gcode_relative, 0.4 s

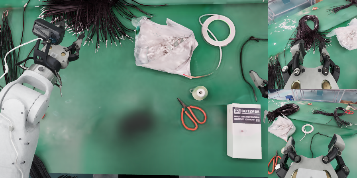R 460 -343 175, 94 25 -25, 26 -97 0, 120. L 553 219 190, 87 -35 -36, -41 -90 -13, 48. Camera 301 4 874, 13 5 -99, 1 -100 -5

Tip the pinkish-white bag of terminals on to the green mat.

T2 G91 G1 X-8.8 Y-24.3 Z0.1 A7.6 B3.4 C-13.4 S37.9
